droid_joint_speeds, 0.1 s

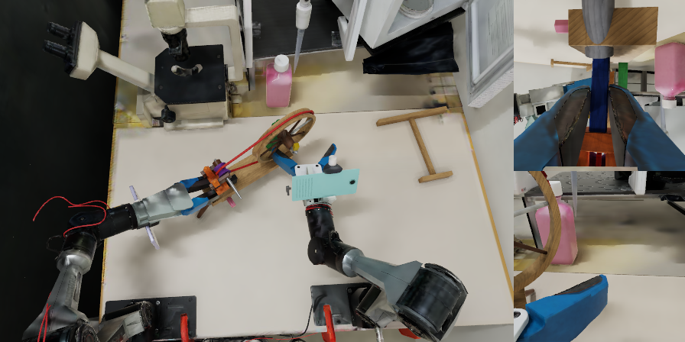R joints 46 84 -21 56 -57 111, 394 -161 129, 98 0 -21, 0 -100 -1, 135. L joints 15 78 -34 -73 61 79, 296 71 156, 36 -81 -45, 91 42 -3, 16. Camera 46 -24 984, 32 -1 -95, -7 -100 -1

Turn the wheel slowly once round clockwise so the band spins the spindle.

[0.11, -0.24, -0.16, 0.30, 0.22, -0.48, 0.02, 0.00, 0.00, 0.00, 0.00, 0.00, 0.00, 1.00]
